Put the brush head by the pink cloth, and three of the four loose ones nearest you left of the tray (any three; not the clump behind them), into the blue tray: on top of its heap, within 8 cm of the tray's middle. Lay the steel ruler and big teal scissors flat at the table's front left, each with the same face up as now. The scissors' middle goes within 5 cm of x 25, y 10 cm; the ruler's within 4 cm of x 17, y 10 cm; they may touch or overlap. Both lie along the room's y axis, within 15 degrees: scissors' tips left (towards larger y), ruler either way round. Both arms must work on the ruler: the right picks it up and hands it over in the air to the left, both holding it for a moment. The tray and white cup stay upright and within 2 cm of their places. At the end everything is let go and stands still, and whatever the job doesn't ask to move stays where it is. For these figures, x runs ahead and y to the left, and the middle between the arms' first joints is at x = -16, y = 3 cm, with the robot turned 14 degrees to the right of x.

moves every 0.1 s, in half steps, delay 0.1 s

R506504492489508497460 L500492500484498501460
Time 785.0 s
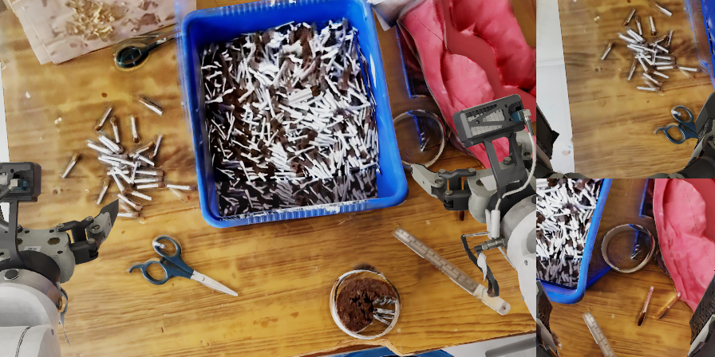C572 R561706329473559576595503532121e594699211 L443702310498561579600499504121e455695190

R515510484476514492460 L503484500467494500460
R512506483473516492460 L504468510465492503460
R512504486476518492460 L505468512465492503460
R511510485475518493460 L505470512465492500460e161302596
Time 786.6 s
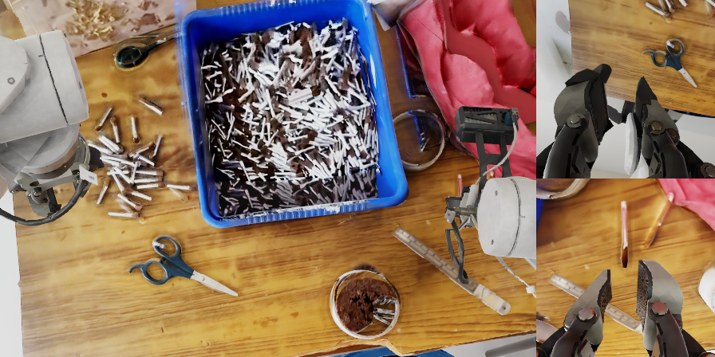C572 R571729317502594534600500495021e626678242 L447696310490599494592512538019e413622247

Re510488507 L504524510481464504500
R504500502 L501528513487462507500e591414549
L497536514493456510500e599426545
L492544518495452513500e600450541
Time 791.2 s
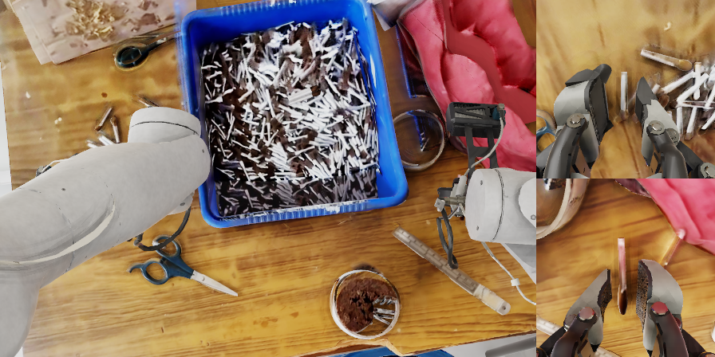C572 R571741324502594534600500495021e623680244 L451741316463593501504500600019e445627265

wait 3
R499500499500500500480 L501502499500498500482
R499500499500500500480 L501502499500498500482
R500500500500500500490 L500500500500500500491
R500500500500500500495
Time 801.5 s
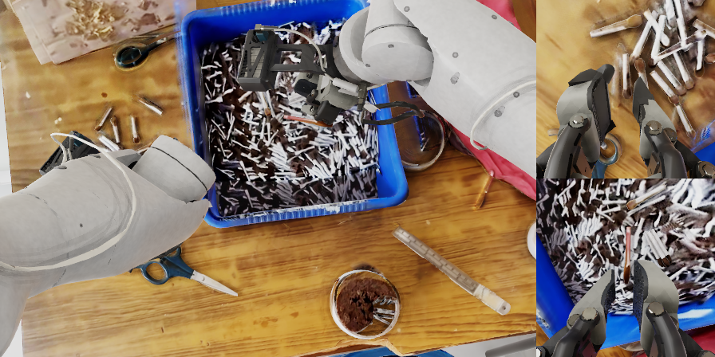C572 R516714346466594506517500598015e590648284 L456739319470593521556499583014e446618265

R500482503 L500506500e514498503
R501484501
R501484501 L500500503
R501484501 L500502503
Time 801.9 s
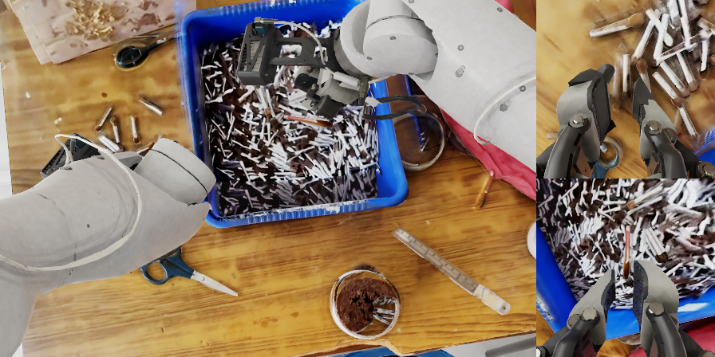C572 R516711346466594506517500598015e590647284 L456740319470593521556500583014e447618266

R501490501 L500504503
R501496501 L500508500
L500504500
Re500488503
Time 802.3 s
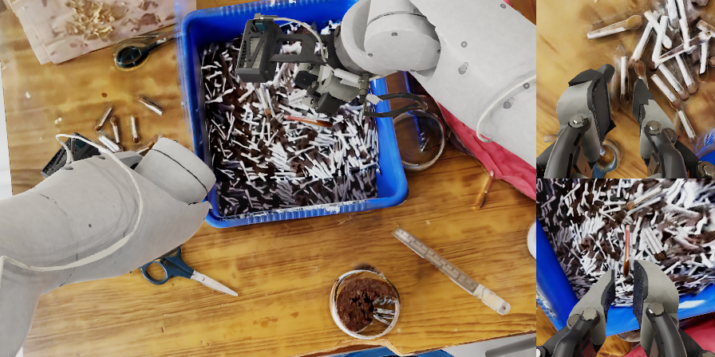C572 R516709346466594506517500598015e590646284 L456741319470593521556499583014e447619266

Re500488503
R506500503
hold
hold
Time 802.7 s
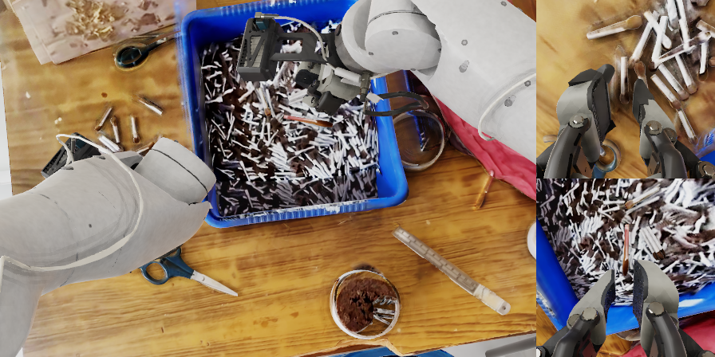C572 R516709347466594506518500598015e590645285 L456741319470593521556499583014e447619266

hold
hold
hold
hold
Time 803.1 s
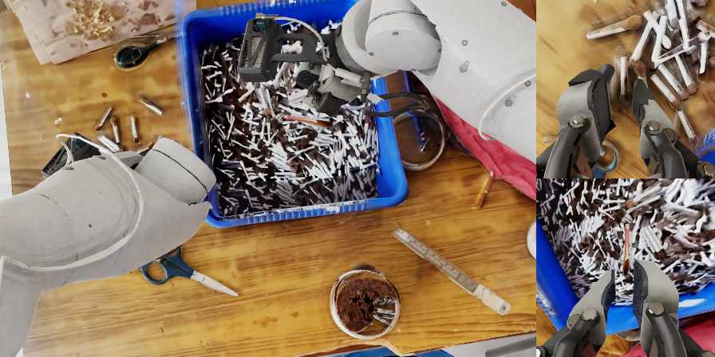C572 R516709347466594506518500598015e591645284 L456741319470593521556499583014e447619266

R521500478499506496513 L500500500499502501486
R541500456499514493513 L500500500499502501486
R555504444498516491509 L500500500500500500494
R537504463499508496500 L500500500500500500494
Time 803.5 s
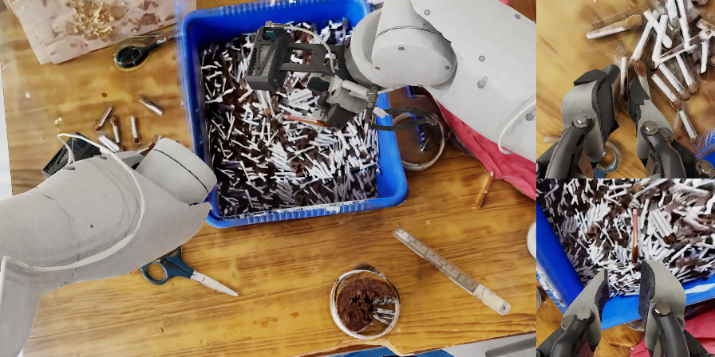C572 R521709342469595508524500597026e597645283 L456741319469593521557500582007e448619266

R535504465499508496500 L500490500500500500494
R544506454497514494500 L500478500
R555508444496516493500e562486478 L499468501
R535506465497510494500e539480489 L498476504
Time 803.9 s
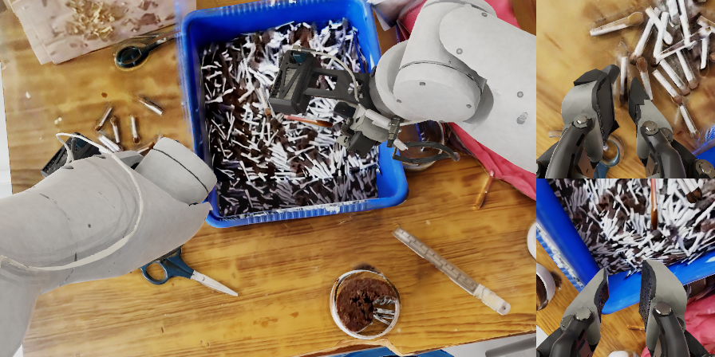C572 R529709333473596509533500594027e608646280 L456739318469593521557500582007e447617266

R537506469499510493500 L505460509501502501494
R543506458499514493500 L512440510501506501494
R553512443496516493500 L518422519503508500494
R535510462499508496500 L509448513
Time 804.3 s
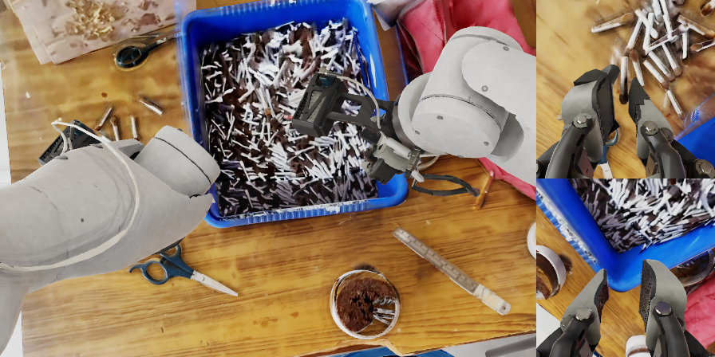C572 R537710325478597510542500591027e616644277 L458730319469593522559501581007e447611265

R535512465497508494500 L520456522503508500494
R543516458497514494500e536484480 L533454527501516501494
R553520445496516493500e544482473 L547442539504520502494
R537512466497510494500 L529460528504512502494e534472499
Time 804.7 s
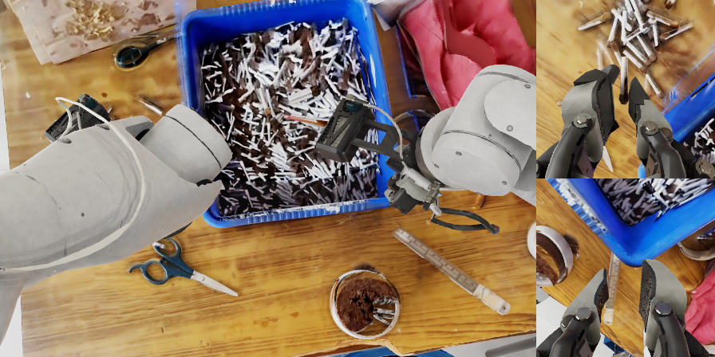C572 R544713317483598510550500587027e623643273 L463721323471592525565500576007e449605264

R531518469497508497500 L534472531503514503494e541480500
R538528459496512496500 L541474538501520504494
R547538448495516494500 L556468549504524502494
R531524466496510496500 L537476531504516502494
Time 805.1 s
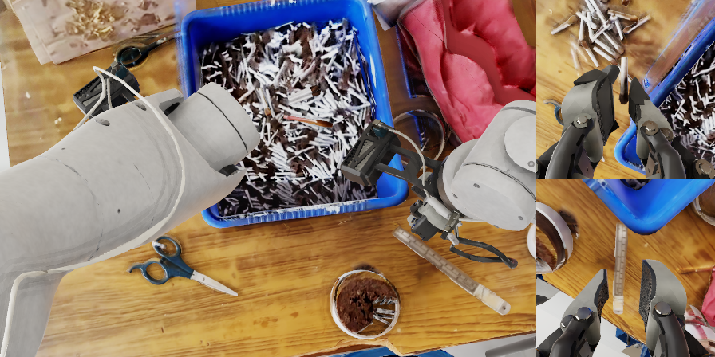C572 R551716311486599510556500583027e628642269 L470716329473592528573500569007e455602264

R521536475497506497500 L537484531504516502494
R521552478499506499500e507504490 L548490540503522503494e548504502
R525570468496506496500e509510489 L560490548503526503494e555510504
R519542480496504496500 L536492530503516503494
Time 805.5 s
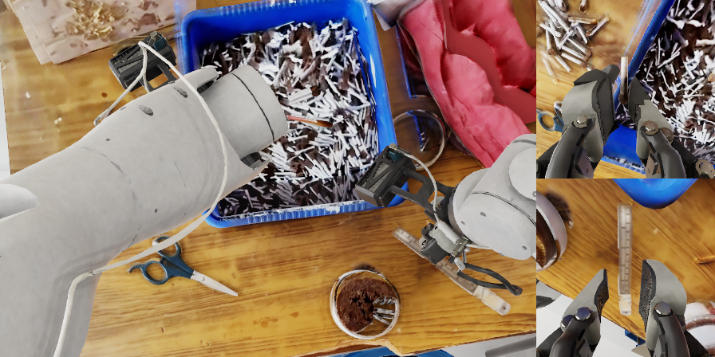C572 R556725304488599509561500579027e632643265 L480713337477591534583500556007e462603265

R506516492 L534498531504516502494
L547506539503522503494
L560508545503526503494
L536504530504514502494
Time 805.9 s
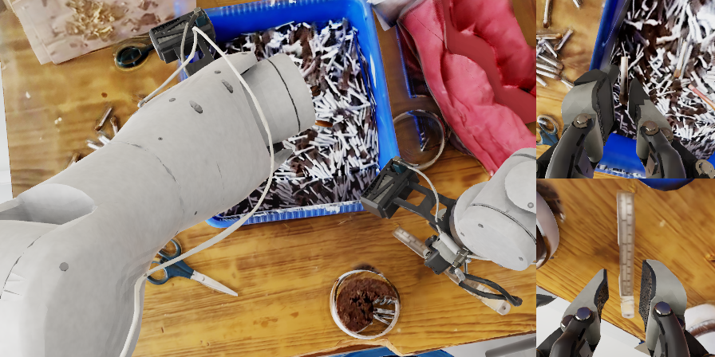C572 R558729303490599508562500578027e632644265 L489713344481590539590500543007e469606265

L531512528504514502494
L544520536504520502494
L554526538503522503494e520564506
L536518527501514501494e507552505
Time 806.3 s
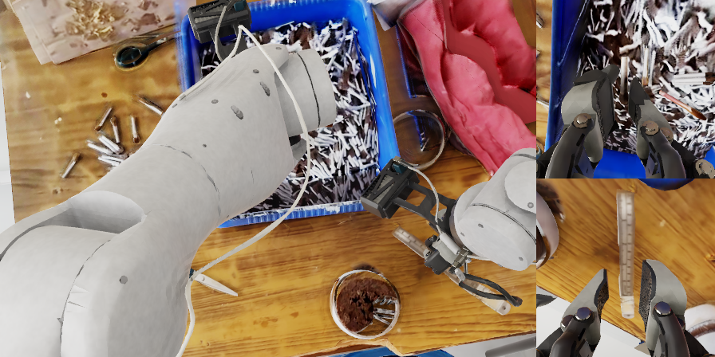C572 R558729303490599508562500578027e632644265 L496715350486589543594500533007e474612266

L525526515500508497494
L516528515501506499494
L515530511501506501494
L511524509
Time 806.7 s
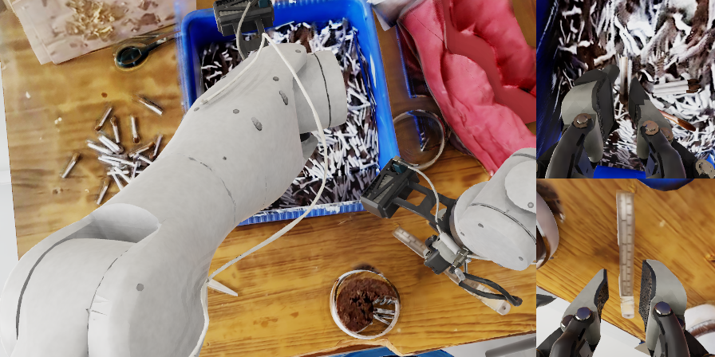C572 R558729303490599508562500578027e632644265 L502720354489589545597500525007e476622266

Re500490503 L510518507500504500494e499534499
Re500488503 L508514506e494530500
L507514505500502497494
L504512504
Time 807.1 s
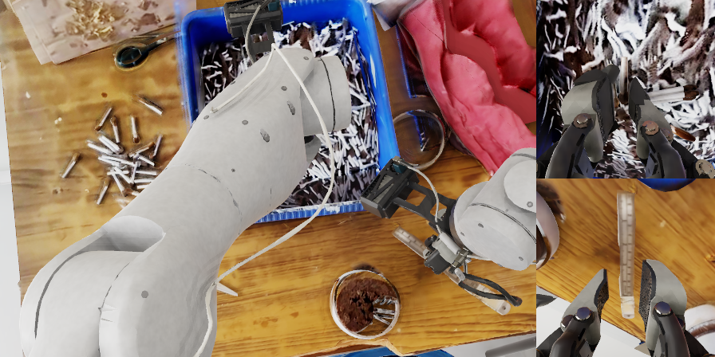C572 R558729303490599508562500578027e632643265 L505725356490589545598500521007e478630266

L505510506
L505510506501502501494
L504508504
hold
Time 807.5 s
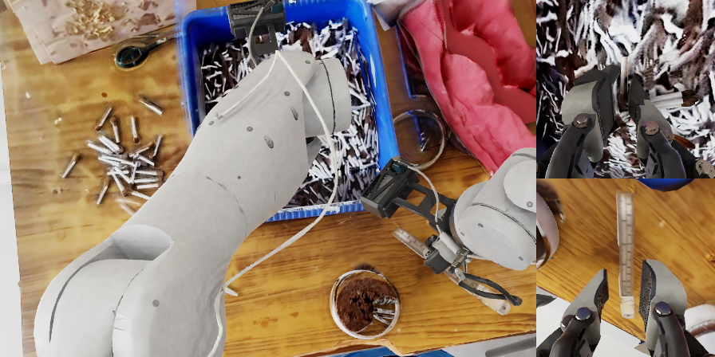C572 R558729303490599508562500578027e632643265 L505727357491588546598500520007e479633265

hold
hold
hold
L501498501500502500514
L501498501500500500507
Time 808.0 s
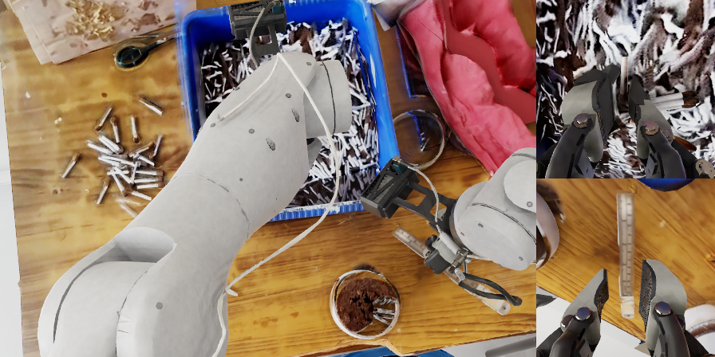C572 R558729303490599508562500578027e632643265 L506727357491588546598500520008e479634265

hold
hold
hold
hold
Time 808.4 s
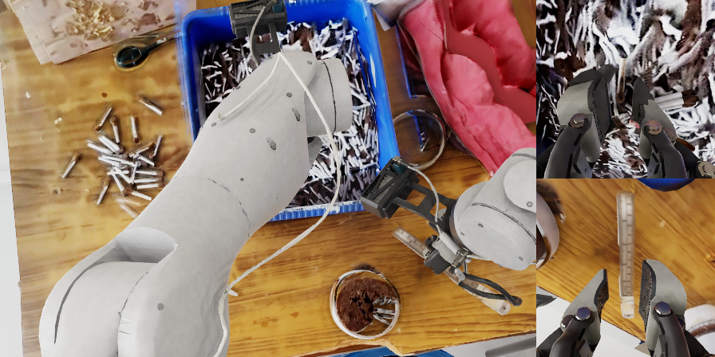C572 R558729303490599508562500578027e632643265 L506727357491588546598500520014e479633265

hold
L485464487499490499500
L470426476499480499500
L454416474499472499500
L450434467499468499500
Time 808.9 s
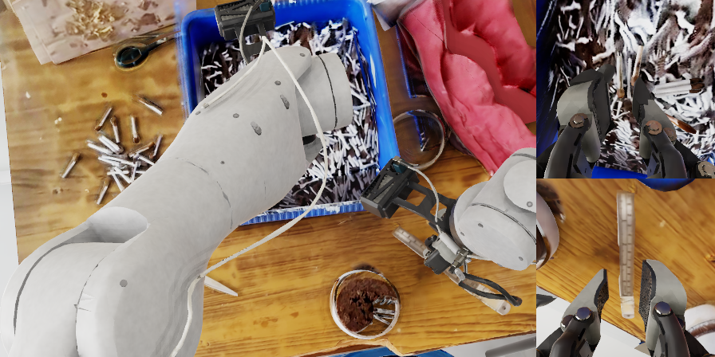C572 R558729303490599508562500578027e632643265 L501720353486589544595500530014e474624267

L449460457497466497500e439458502
L448468458497464497500e441470500
L449480457496464496500
L451484458496464496500
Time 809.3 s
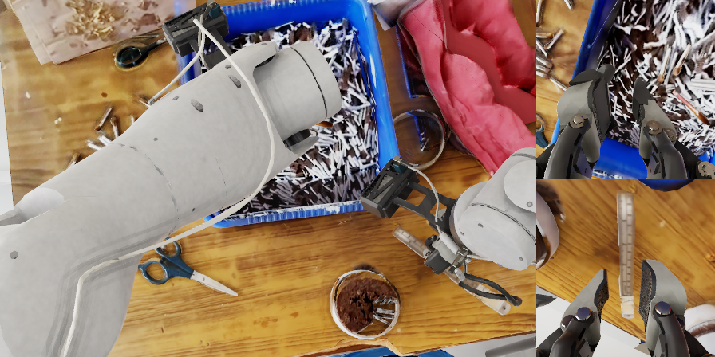C572 R558729303490599508562500578027e632643265 L490712345476590537585500553014e463615267

L448492458496464496500
L446494460499464499500
L442502461499464499500
L444508460497464497500e488470492
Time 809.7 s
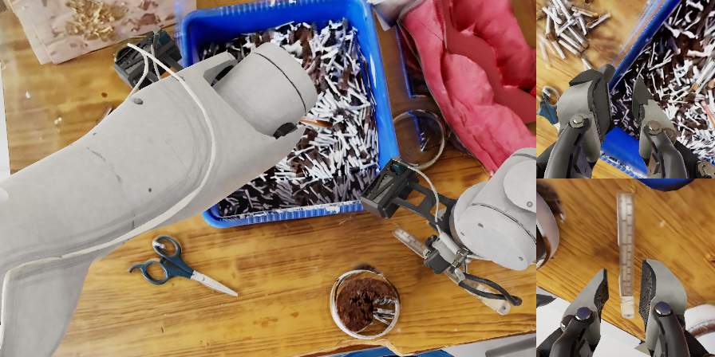C572 R558729303490599508562500578027e632643265 L480711336470591528568500573014e456611266

L444516460497464497500e496470493
L438520462500466500500
L461514476500480500500
L466526477499482501500
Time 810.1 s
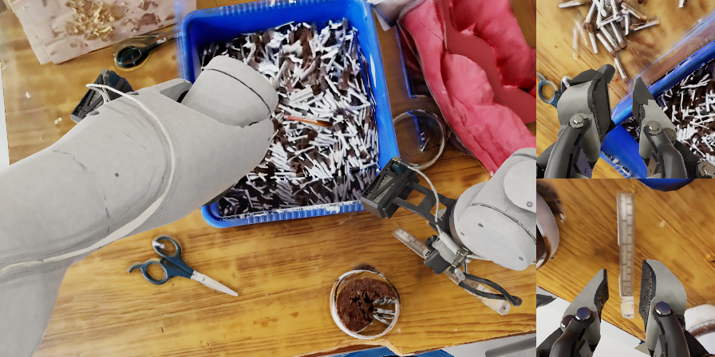C572 R558729303490599508562500578027e632643265 L470715328466592519549500587014e454608265

L467538476499478499500e501510501
L463546472499476499500e500514503
L474542483500486500500
L488538490500494500500
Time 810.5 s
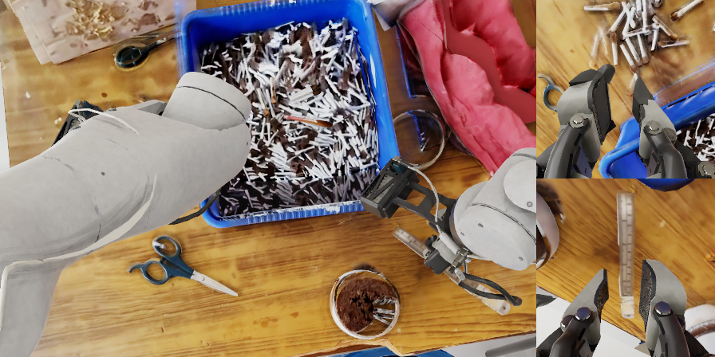C572 R558729303490599508562500578027e632643265 L464722323465593514536499593014e453610266

L492534494
L494526497500496500500
L496522498
L496516498
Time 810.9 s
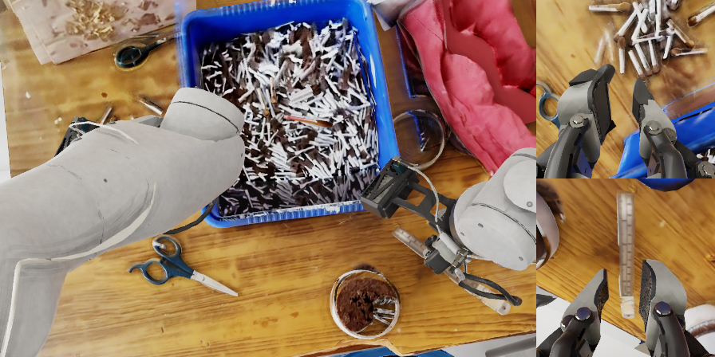C572 R558729303490599508562500578027e632643265 L462728322465593513533500594014e453614266

L496514498
L497514500500498500500
L497514500
L499514499
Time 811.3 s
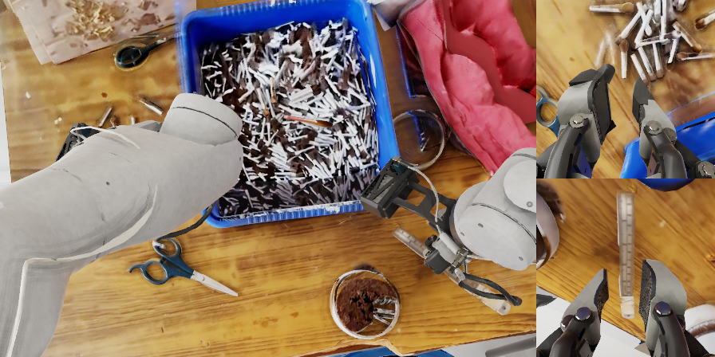C572 R558729303490599508562500578027e632643265 L462731322465593512532500595014e453616267

L499508499
hold
hold
hold
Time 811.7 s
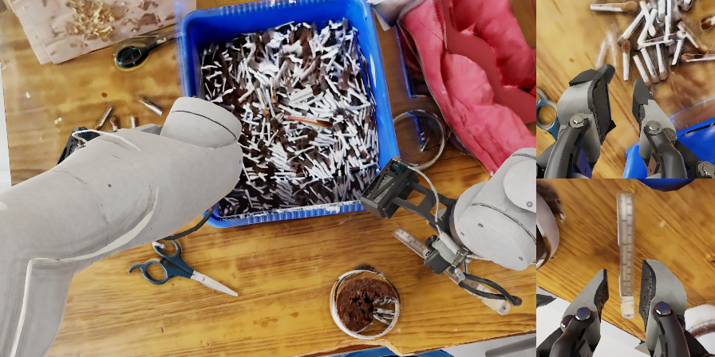C572 R558729303490599508562500578027e632643265 L462733321465593512532500595014e453618267

L499512501
L499524501500502500500
L500528497
L501522499500504500500
L500514500
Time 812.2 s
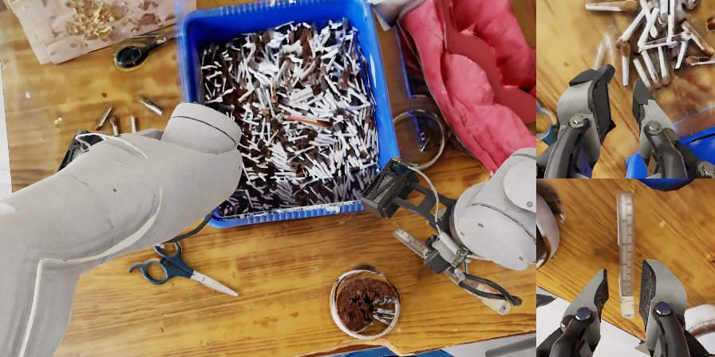C572 R558729303490599508562500578027e632643265 L461736321465593513533500594014e453620267

L500512500
L500512500
L500514500
L500512500
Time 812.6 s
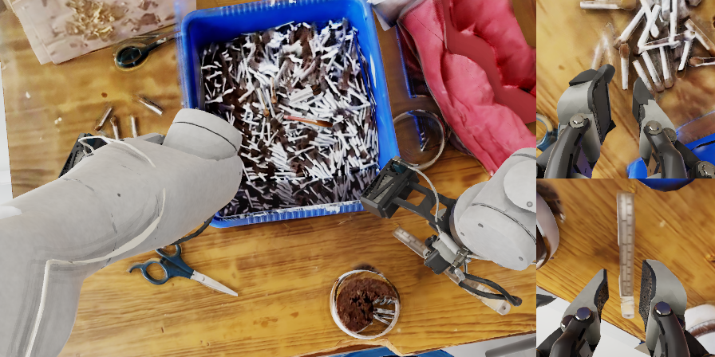C572 R558729303490599508562500578027e632643265 L461739321465593513534500594014e454622267

L500510500
L500508500
L500504500e513498502
Le511496500
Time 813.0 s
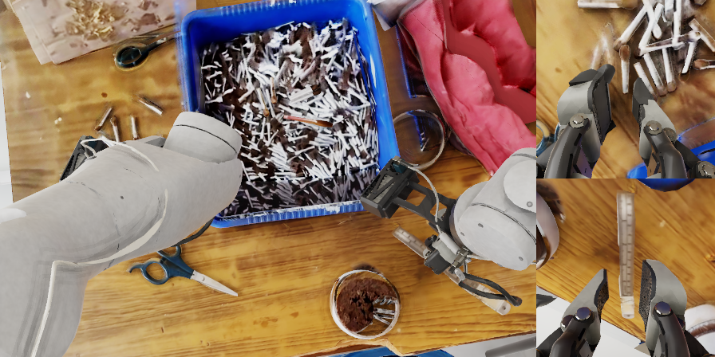C572 R558729303490599508562500578027e632643265 L461741321465593513534500594014e454624267

hold
hold
hold
L500500500500500500487
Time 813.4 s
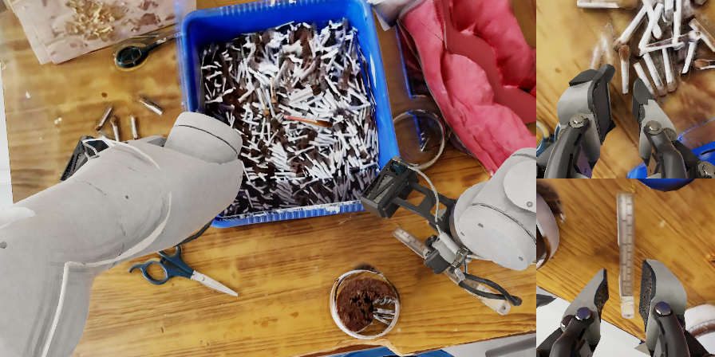C572 R558729303490599508562500578027e632643265 L461741321465593513534500594014e456623267

L500500500500500500487
L500500500500500500495
hold
hold
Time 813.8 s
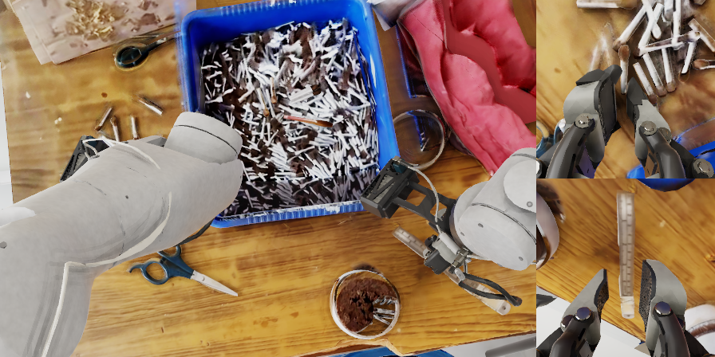C572 R558729303490599508562500578027e632643265 L461741321465593513534500594004e456623267

hold
L500484500
L500466500
L500426508501506501498
L502396517501514501498
L520398533503528503498
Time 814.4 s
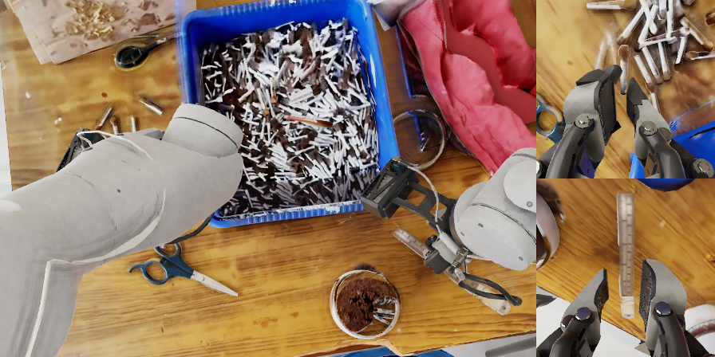C572 R558729303490599508562500578027e632643265 L462732321465593514537501593004e455616267

L535416544503536503498
L549442542503540503498
L552454545506540503498
L555468542503540503498
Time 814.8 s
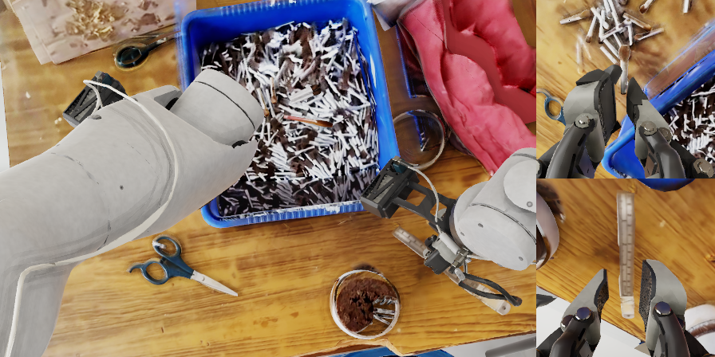C572 R558729303490599508562500578027e632643265 L469717329468592524559500580004e456606265

L555474542503540503498e544484498
L555480545506538503498e548488499
L549482544505540506498
L551490546504540504498
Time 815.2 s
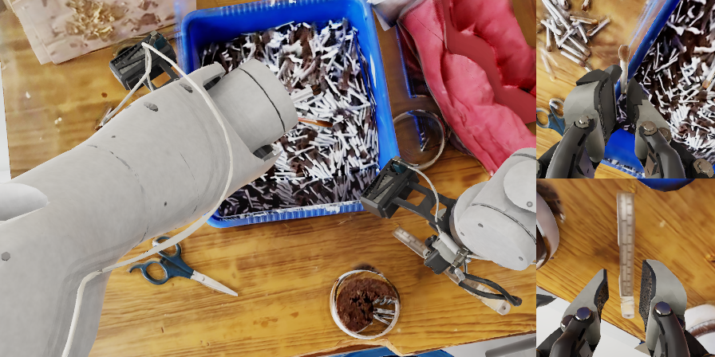C572 R558729303490599508562500578027e632643265 L480713338475591534580500560004e463604265

L553494546506538503498
L553500543504538502498
L554506540503540503498
L552510542506540503498
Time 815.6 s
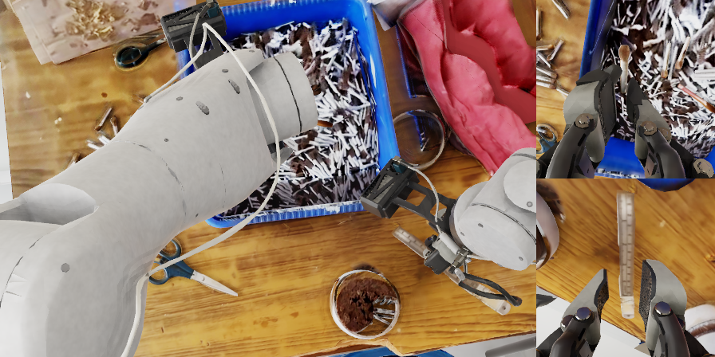C572 R558729303490599508562500578027e632643265 L492712347485589543594499535004e469607265

L555516542506538503498e511546509
L552524539504536502498e507560510
L551530535503532497498
L533524524503522500498
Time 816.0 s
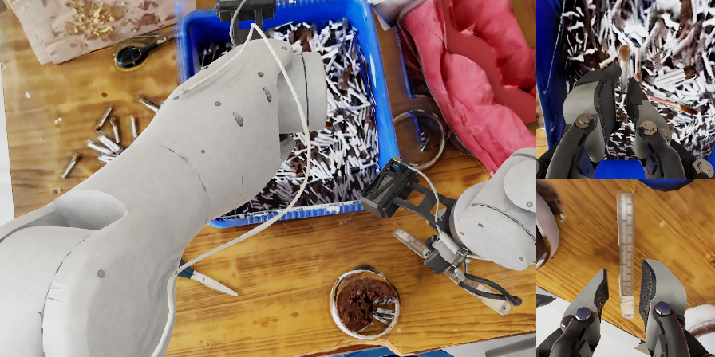C572 R558729303490599508562500578027e632643265 L503715355496587548600500508004e472615266

L521526516501514501498
L515528513501510501498
L512530510500510500498e499546501
L512524508500508500498e494542500
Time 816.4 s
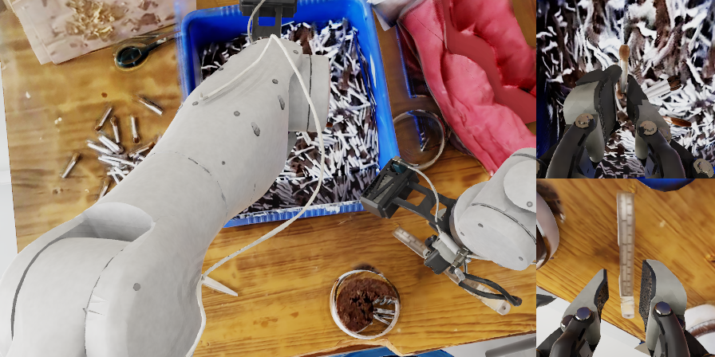C572 R558729303490599508562500578027e632643265 L507720359501587549600501496004e476623267

L510520505500504497498
L507516505
L507514505500504500498
L507512505
